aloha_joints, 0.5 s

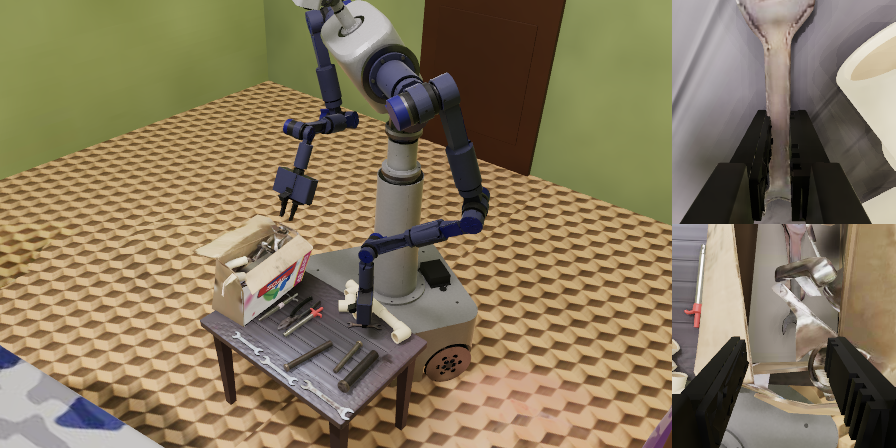R joints -67 97 43 -108 -16 79 7, 377 13 289, 36 26 -89, 58 -82 0, 34. L joints 75 87 -55 -75 10 58 -18, 189 309 13, 0 0 -100, -37 -93 0, 7. Base. Head 0 75. Camera 674 1684 1408, -22 -79 -56, -96 27 0
[1.312, 1.514, -0.954, -1.316, 0.178, 1.013, -0.317, 0.09, -1.162, 1.694, 0.750, -1.884, -0.287, 1.376, 0.124, 0.42, 0.000, 0.000, 0.000, 0.000, 1.308]

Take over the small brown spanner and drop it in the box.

[1.314, 1.511, -0.954, -1.339, 0.175, 1.027, -0.315, 0.00, -1.162, 1.694, 0.750, -1.884, -0.287, 1.376, 0.124, 0.41, 0.000, 0.000, 0.000, 0.000, 1.306]
